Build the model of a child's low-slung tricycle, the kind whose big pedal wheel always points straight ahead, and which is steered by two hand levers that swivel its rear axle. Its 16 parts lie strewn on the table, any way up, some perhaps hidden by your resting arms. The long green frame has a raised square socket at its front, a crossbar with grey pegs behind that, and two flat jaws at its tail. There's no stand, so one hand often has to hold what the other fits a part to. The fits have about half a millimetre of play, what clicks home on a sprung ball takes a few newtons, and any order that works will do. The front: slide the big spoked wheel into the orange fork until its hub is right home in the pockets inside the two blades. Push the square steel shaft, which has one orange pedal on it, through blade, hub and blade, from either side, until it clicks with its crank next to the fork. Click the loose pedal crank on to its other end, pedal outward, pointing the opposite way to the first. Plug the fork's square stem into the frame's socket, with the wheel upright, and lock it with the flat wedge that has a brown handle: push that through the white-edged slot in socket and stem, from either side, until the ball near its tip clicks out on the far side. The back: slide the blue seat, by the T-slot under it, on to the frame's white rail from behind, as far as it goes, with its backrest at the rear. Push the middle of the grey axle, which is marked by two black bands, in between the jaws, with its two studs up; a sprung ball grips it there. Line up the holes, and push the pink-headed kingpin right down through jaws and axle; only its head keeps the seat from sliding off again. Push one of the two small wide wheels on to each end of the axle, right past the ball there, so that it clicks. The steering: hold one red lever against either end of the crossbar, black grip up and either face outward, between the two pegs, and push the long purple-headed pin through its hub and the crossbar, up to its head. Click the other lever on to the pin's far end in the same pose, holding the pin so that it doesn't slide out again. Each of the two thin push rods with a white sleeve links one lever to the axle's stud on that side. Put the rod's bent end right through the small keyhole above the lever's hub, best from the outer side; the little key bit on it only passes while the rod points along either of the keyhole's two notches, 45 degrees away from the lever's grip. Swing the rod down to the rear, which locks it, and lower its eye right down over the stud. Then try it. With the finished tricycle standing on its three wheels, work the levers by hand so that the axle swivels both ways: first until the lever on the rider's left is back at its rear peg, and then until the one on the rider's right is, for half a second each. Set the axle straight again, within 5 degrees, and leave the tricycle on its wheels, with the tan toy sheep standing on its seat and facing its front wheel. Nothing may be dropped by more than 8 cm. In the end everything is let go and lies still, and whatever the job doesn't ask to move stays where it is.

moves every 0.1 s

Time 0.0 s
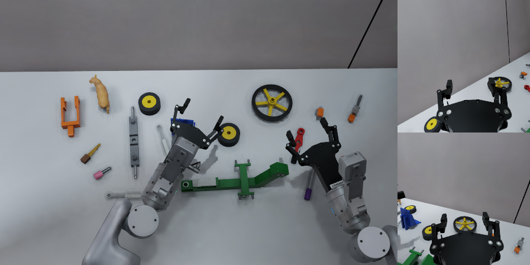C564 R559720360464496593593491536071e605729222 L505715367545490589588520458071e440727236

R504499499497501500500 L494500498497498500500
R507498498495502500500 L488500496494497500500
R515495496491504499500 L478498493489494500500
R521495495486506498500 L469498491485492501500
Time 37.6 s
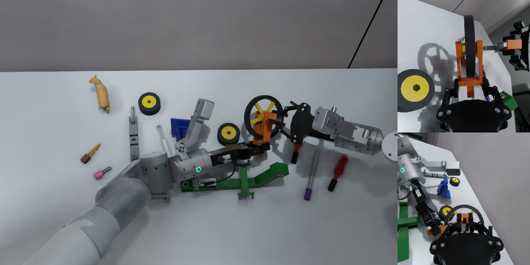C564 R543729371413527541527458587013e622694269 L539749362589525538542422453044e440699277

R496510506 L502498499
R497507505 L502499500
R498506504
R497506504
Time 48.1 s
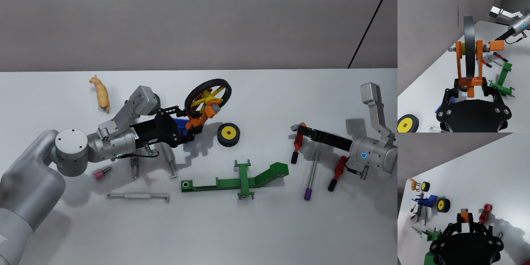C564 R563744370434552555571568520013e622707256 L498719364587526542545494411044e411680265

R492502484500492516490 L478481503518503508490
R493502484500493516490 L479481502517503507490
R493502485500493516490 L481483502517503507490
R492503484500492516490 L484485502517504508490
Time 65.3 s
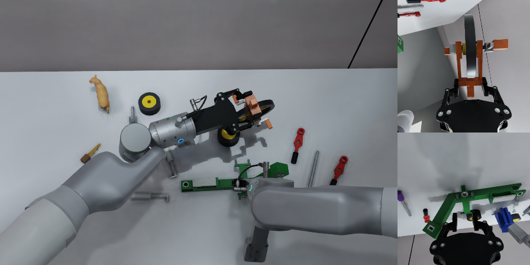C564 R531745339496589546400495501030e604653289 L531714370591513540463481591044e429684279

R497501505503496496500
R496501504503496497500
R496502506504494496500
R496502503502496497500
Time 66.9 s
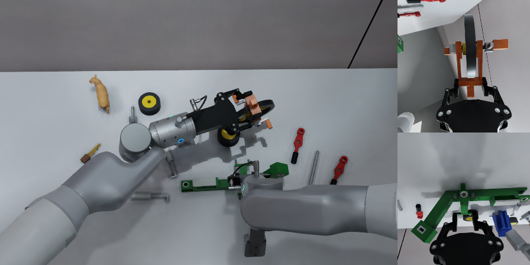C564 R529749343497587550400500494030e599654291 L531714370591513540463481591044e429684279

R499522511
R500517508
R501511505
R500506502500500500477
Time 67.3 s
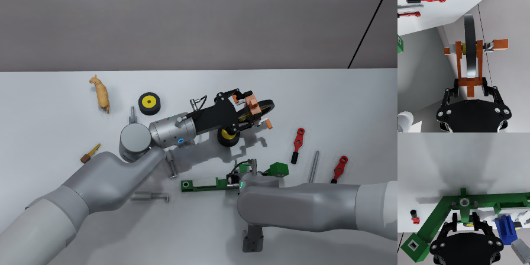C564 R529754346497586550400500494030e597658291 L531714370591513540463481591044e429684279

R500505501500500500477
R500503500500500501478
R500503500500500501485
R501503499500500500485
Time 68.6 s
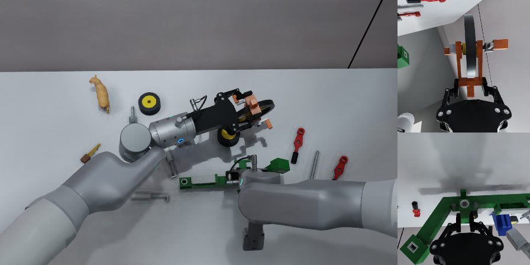C564 R528748346497586550400500493016e598654291 L531714370591513540463481591044e429684279

R502496502
R503498502
R502498502
R502498502
R502498502
R502498501
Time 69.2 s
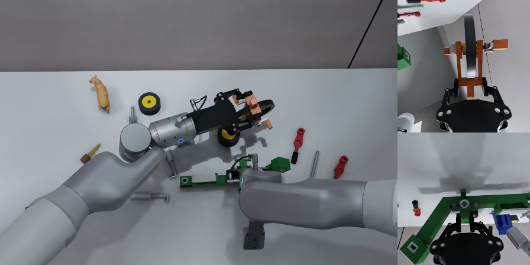C564 R528747346497586551400500494016e598654291 L531714370591513540463481591044e429684279

hold
hold
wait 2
R500499497499497500490
R500498495499494500490
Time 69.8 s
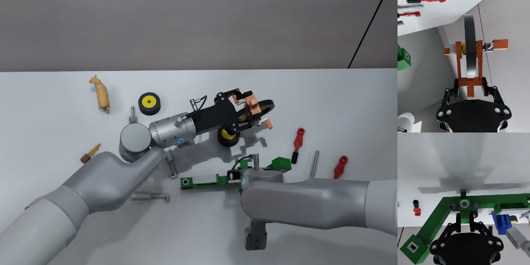C564 R529747346496587550400500491016e599653290 L531714370591513540463481591044e429684279

R500497491499488500490
R500496487499483499490
R501496485498482498490
R500496485498482499490
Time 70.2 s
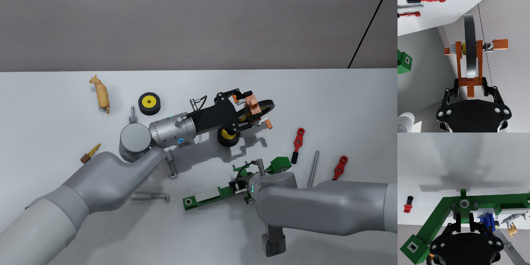C564 R528745340485588545406501467016e605649288 L531714370591513540463481591044e429684279

R501495485499482499490
R502495485498482499490
R501495484498482499490
R502495485498482499490
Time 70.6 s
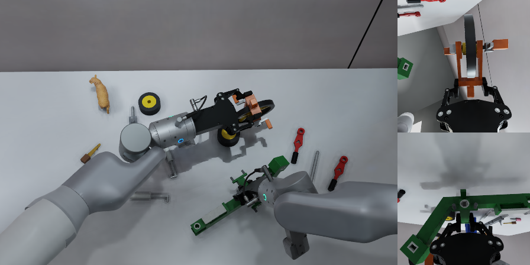C564 R528743334475589538418501443016e610646285 L531714370591513540463481591044e429684279

R501496484498482499490
R502496486498482499490e512499493
R501496485498482499490e511499494
R500495485498482499490
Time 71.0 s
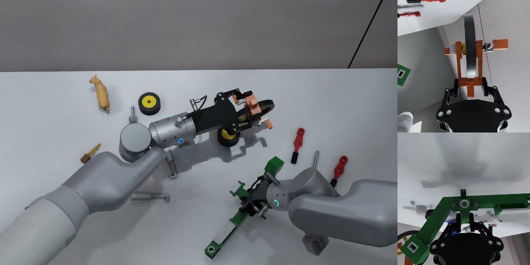C564 R528741327467591527437501422016e615644282 L531714370591513540463481591044e429684279

R501496483498482499490 L499502496501502502490
R502496485498483499490 L498504493501504505490
R502496484498482499490 L494506487502508509490
R502495485498482499490 L490507482503510512490
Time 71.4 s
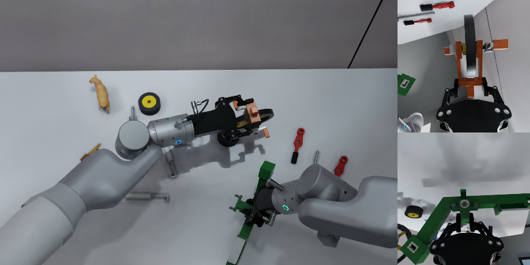C564 R529739321463592515461499408016e616641280 L530717365593521531474476594044e428682279

R503496485498482499490 L488507482503511513490
R502496486498482499490 L489507481503512513490
R502495487498483498490 L489507482503511513490
R501495486499482498490 L488507481503511513490
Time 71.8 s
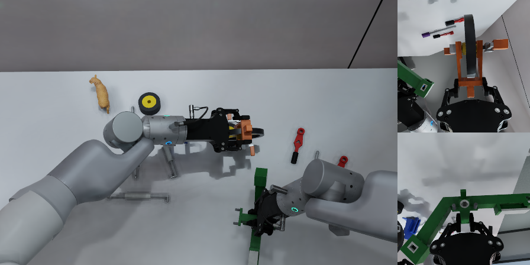C564 R530737314462592502487497401016e616638279 L527720356591538516496469595044e426676280

R500496485499481499490e496496501 L489507480503512513490
R501497485498482499490e496497501 L489507481503512513490
R500496485498482499490 L489506481503512513490
R501496485498481498490 L490507481503512513490
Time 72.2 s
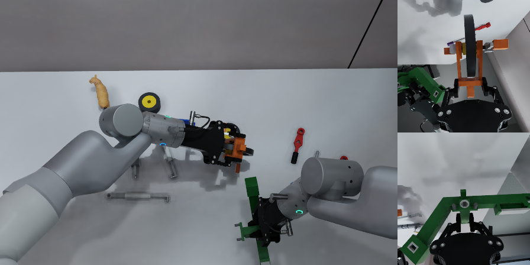C564 R530735308464593490514494401016e614635279 L522723347584554502519467592044e425670281

R501496486498481498490 L490507481504512513490e502476504
R501496486498482498490 L491507480504512513490e503474504
R501496486498482498490e494500504 L490506480503512514490
R501496486499481498490e494502504 L491506480503512514490
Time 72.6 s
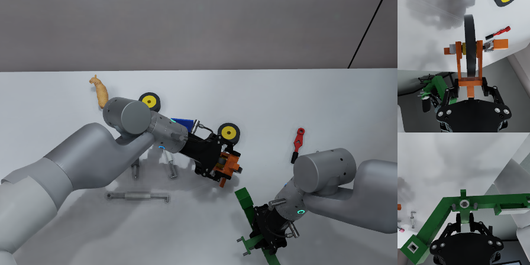C564 R531733302471593479540491409016e611633280 L518727339571570491541469586044e426661282

R499496485498481499490 L491507480503513513490
R500497484498482499490 L492507479503513513490e510472504
R500498489499487499490 L492507479503512513490e512468504
R500498493499490499490 L490506480504513514490
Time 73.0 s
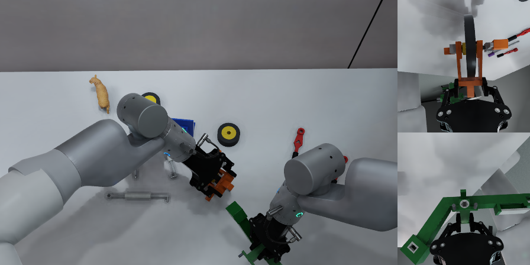C564 R532731297477593471559489420016e608633281 L515730330554582482561476575044e430652284

R500499496499494499490 L491505482504512513490
L493504483503510510490
L495503488501507507490e513476501
L498500491501504505490e513473500
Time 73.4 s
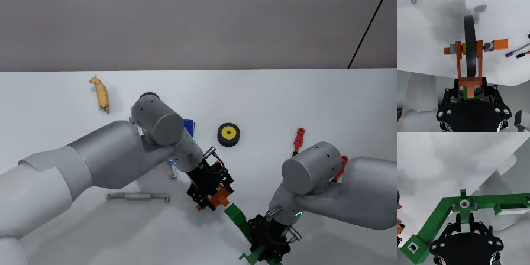C564 R532731296478593469561489422016e607633282 L512732323541589478573482566044e433645284

L498497494502502504490
L501496493501501502490
L500497493500501502490e508484498
L500498496e509484499
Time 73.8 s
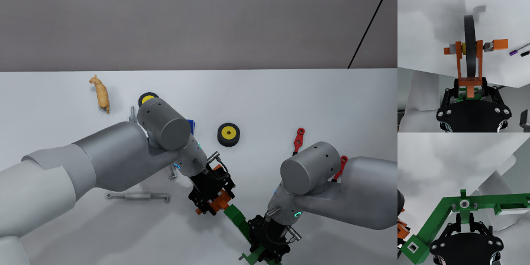C564 R532731296479593469562488422016e607633282 L513730321538590478575484565044e436639284

R500500500 L499497498
R501500501 L501496496
L502497496
hold
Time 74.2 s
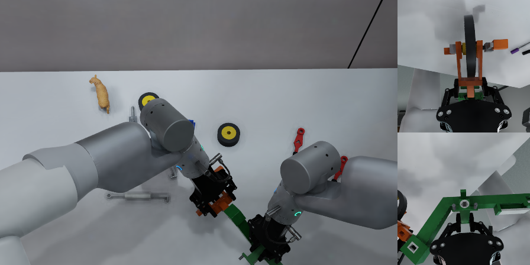C564 R532731296479593469562488422016e607633282 L513729319537590478575485564044e437636283

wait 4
L500499500
L501499500
L502498500501500500490
L503497499e503493498
L502497498e503492498
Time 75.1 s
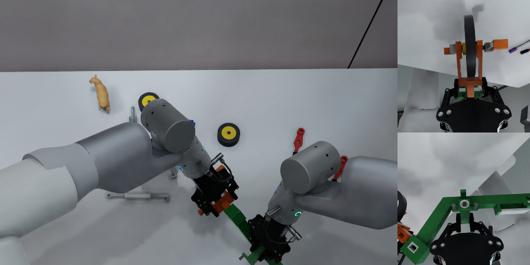C564 R532731296479593469562488422016e607633282 L514728319538590479575484564044e437635283

L501498498
L502498497
L502497496
L502497497
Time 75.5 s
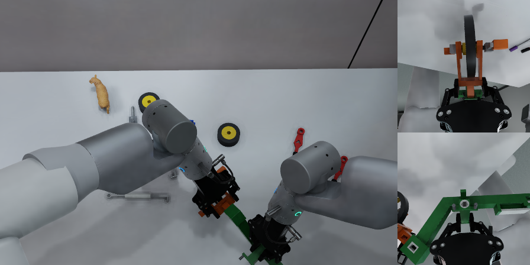C564 R532731296479593469562488422016e607633282 L515727318537590479575484564044e438634282

L502498498
L501499498
hold
hold
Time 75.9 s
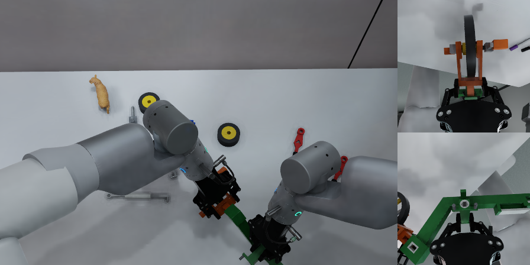C564 R532731296479593469562488422016e607633282 L515727317537590479575484564044e438633282

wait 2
L502498498
L503496496
L504493494
L505492492
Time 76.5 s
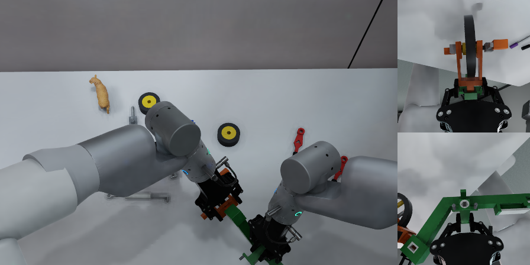C564 R532731296479593469562488422016e607633282 L516725316537591479575484564044e438632282

L504492493
L503494494
L502496496
L502496497
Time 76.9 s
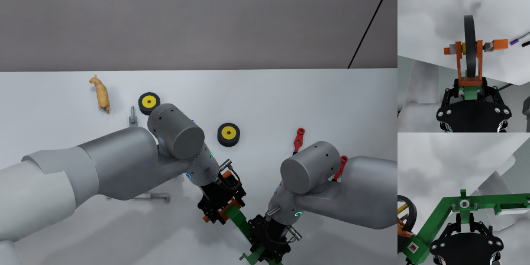C564 R532731296479593469562488422016e607633282 L517723314537591479575484564044e437631281

L502497498
L502498498
L501499499
L501500500
hold
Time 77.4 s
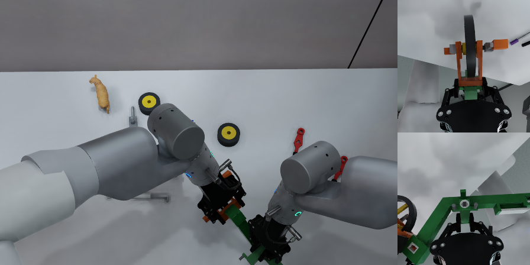C564 R532731296479593469562488422016e607633282 L517723314537591479575484564044e437631281

hold
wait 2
L501500500500500500514
L501500500500500500509
L498495501500500500507
